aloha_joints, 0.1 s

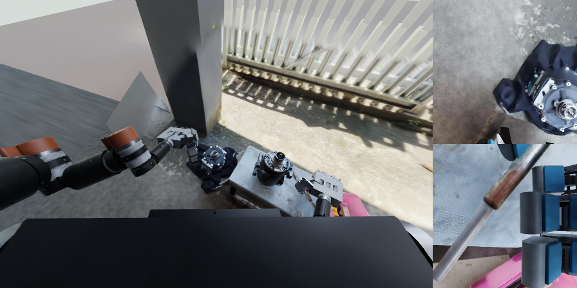R joints 83 -93 52 82 -84 -75 -88, 386 -449 275, -15 7 -99, -31 94 11, 0, tips -101 -72 131, -89 -96 125, -49 -85 86, -25 -100 81. L joints -139 -84 -23 96 8 -73 114, 520 115 400, -32 -3 -95, 90 31 -31, 109, tips -103 46 144, -138 176 141, -108 191 140, -76 201 139. Torso joints 57. Base. Camera 129 -2 993, 61 -1 -79, -1 -100 0
[-2.428, -1.473, -0.401, 1.670, 0.144, -1.266, 1.998, 0.75, -0.103, 0.046, 0.144, -0.138, 0.176, 0.141, -0.108, 0.191, 0.140, -0.076, 0.201, 0.139, 1.449, -1.621, 0.909, 1.427, -1.474, -1.308, -1.530, 0.00, -0.101, -0.072, 0.131, -0.089, -0.096, 0.125, -0.049, -0.085, 0.086, -0.025, -0.100, 0.081, 0.057, 0.000, 0.000, 0.000]

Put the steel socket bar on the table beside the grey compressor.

[-2.428, -1.473, -0.401, 1.670, 0.144, -1.266, 1.998, 0.78, -0.102, 0.046, 0.144, -0.137, 0.175, 0.141, -0.108, 0.191, 0.140, -0.076, 0.201, 0.139, 1.452, -1.621, 0.909, 1.414, -1.478, -1.310, -1.524, 0.00, -0.101, -0.072, 0.131, -0.089, -0.096, 0.126, -0.049, -0.085, 0.086, -0.025, -0.100, 0.081, 0.057, 0.000, 0.000, 0.000]
